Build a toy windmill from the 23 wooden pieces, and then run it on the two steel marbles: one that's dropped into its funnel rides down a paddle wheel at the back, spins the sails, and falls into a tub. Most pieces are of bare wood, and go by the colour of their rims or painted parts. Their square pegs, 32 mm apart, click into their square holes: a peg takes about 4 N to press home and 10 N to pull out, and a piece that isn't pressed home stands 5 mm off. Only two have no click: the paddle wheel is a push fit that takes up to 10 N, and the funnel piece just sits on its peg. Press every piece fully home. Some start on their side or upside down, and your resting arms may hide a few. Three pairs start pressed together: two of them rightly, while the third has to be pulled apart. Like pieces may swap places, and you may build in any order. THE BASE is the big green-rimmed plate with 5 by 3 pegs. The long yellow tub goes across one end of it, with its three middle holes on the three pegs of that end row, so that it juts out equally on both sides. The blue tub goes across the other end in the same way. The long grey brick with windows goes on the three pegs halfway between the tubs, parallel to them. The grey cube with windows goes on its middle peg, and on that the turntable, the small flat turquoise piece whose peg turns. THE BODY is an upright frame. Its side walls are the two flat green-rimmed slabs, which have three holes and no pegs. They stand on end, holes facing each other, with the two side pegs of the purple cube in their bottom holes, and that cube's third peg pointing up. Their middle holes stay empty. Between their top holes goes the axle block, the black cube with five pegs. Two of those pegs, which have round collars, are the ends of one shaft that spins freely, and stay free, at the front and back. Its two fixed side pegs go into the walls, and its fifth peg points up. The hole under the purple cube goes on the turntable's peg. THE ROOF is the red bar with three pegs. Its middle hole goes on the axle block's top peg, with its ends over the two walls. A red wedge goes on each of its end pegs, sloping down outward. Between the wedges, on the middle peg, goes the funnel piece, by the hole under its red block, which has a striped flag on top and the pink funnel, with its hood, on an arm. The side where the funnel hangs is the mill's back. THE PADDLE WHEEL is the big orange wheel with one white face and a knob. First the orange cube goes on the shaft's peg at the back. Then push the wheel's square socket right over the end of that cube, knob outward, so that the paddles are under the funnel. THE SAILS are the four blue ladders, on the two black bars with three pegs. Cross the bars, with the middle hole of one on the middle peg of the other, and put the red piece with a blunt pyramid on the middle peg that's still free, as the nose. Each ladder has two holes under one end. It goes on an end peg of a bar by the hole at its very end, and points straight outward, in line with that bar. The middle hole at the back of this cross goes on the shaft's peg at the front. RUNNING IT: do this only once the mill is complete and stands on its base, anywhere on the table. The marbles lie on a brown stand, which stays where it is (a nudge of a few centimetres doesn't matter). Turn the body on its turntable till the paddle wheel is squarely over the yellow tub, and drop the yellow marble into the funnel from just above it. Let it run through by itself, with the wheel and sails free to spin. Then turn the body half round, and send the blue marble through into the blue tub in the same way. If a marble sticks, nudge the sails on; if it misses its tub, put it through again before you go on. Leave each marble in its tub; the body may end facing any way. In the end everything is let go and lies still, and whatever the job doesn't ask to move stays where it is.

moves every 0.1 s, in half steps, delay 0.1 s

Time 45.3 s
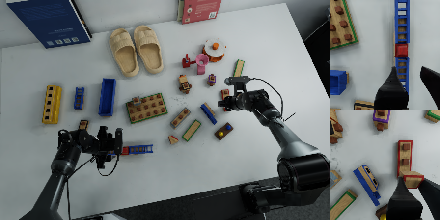C573 R566720321497597526600502505031 L452716275527596501500501400047

R500512497
R500512497
R500512497
R500510497
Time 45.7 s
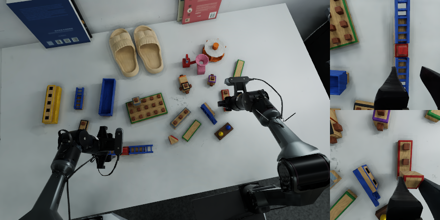C573 R566720321497597526600502505031 L452716275527596501500501400047

R500508500
R500506500
R500504500
hold
